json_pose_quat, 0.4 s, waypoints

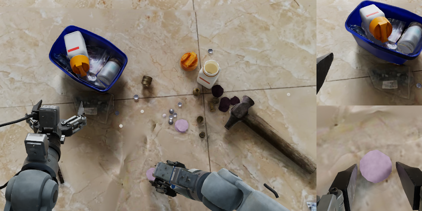R 230 1 39, 24 52 -82, 91 -42 0, 46. L 417 223 226, 80 -10 -59, -13 -99 0, 101. Camera 128 -2 1329, 23 -2 -97, -8 -100 0
{"right": {"position": [0.230, 0.001, 0.039], "rotation": [0.162, -0.803, -0.515, -0.254], "gripper": 0.046}, "left": {"position": [0.417, 0.223, 0.226], "rotation": [0.026, 0.891, -0.057, 0.450], "gripper": 0.101}}

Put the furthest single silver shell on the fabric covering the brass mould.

{"right": {"position": [0.231, 0.000, 0.048], "rotation": [0.162, -0.802, -0.516, -0.253], "gripper": 0.047}}
